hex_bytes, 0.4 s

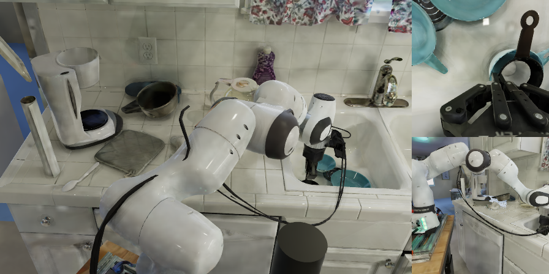R 374 1031 1051, -1 100 -8, -11 -8 -99, 4. Camera 1095, 0 62 78, 100 0 0

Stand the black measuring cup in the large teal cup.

7FC8057FE800800800FEA
